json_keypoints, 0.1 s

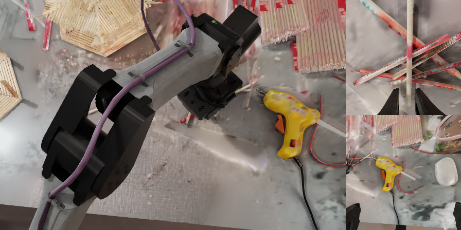R 273 -278 307, 45 1 -89, -2 -100 -3, 90. L 338 -48 25, -4 -4 -100, 66 -75 0, 16. Camera 9 -8 867, 35 3 -94, 2 -100 -3
{"right": {"points": [219.1, -279.5, 414.6, 274.0, -223.0, 308.9, 271.3, -332.5, 305.7]}, "left": {"points": [343.5, -43.5, 145.2, 350.0, -61.7, 25.4, 326.4, -35.0, 25.4]}}

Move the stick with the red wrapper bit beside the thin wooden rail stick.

{"right": {"points": [219.1, -279.5, 414.7, 274.1, -223.0, 308.9, 271.4, -332.5, 305.8]}, "left": {"points": [343.4, -44.5, 143.1, 350.0, -62.7, 23.4, 326.6, -35.9, 23.3]}}
